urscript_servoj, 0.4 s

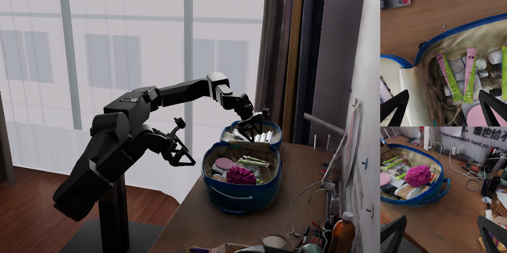R joints -11 69 -25 -122 -88 -1 74, 472 -352 269, 74 40 -54, 48 -88 1, 99. L joints 100 -28 -94 96 92 52 -69, 660 111 188, 45 -5 -89, -25 -97 -7, 95. Torso joints 160. Base. Camera 782 -1545 827, -23 91 -34, 97 25 0
servoj([-0.1895, 1.1969, -0.4283, -2.1368, -1.5435, -0.0110, 1.2830]) # right
rq_move(3) # right
servoj([1.7383, -0.4966, -1.6391, 1.6698, 1.6014, 0.9147, -1.1985]) # left
rq_move(13) # left
set_torso([0.160])
set_base([0.000, 0.000, 0.0000])

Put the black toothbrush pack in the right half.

servoj([1.7370, -0.5786, -1.6391, 1.6242, 1.6105, 0.8238, -1.2115]) # left
rq_move(11) # left
set_base([0.000, 0.000, 0.0005])
